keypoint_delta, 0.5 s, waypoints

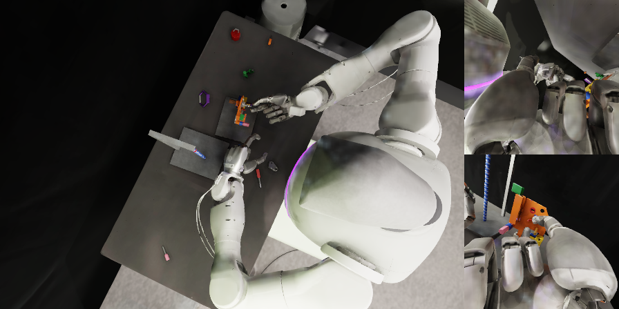R 82 924 265, -96 -22 -17, 15 -92 37, 25, tips -52 -70 199, -48 -101 198, -29 -70 100, -9 -76 95, 8 -85 85. L 109 966 119, 78 49 38, -41 -6 91, 53, tips -52 66 197, -50 130 197, -23 78 97, -4 79 90, 17 85 83. Camera 1089, 0 100 9, 100 0 0

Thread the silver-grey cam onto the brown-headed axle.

R500500500499504499501496502t500500500i500501500 L543487511490567433425578430m500500500
